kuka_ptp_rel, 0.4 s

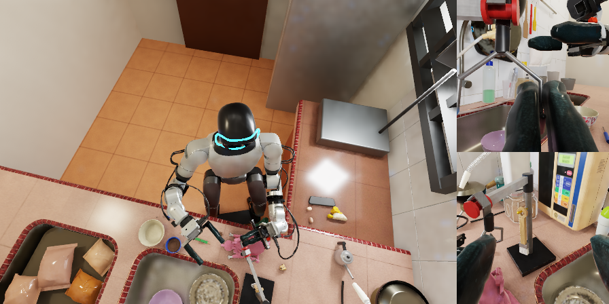R joints -28 -32 -22 -33 42 65 26, 341 -119 344, 80 59 -10, 59 -80 -2, 73. L joints -31 5 0 27 -32 -8 -73, 322 -3 273, 26 -87 42, -96 -26 4, 3. Camera 371 -66 1127, -43 5 -90, 12 99 0

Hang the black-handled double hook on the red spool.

L: PTP_REL {A1 -0.11, A2 -0.48, A3 0.20, A4 2.02, A5 -0.11, A6 -1.62, A7 -1.09}
L: GRIP(15.3)
